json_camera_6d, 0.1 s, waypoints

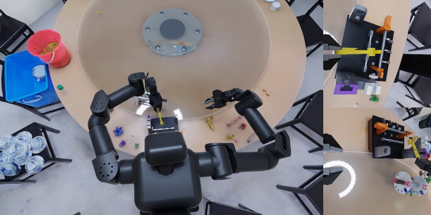R 300 -15 1096, -63 30 71, -9 -94 32, 27. L -25 16 1114, 15 72 67, -96 28 -9, 8. Camera 1258, -2 -33 -94
{"right": {"position": [0.300, -0.015, 1.096], "rotation": [-0.771, -0.139, -0.622, -0.090, -0.942, 0.323], "gripper": 0.027}, "left": {"position": [-0.025, 0.016, 1.114], "rotation": [0.251, 0.631, -0.734, -0.956, 0.280, -0.085], "gripper": 0.008}}

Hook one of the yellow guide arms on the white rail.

{"right": {"position": [0.299, -0.015, 1.096], "rotation": [-0.770, -0.142, -0.622, -0.089, -0.941, 0.325], "gripper": 0.028}, "left": {"position": [-0.037, 0.047, 1.152], "rotation": [0.104, 0.646, -0.756, -0.991, 0.131, -0.025], "gripper": 0.000}}
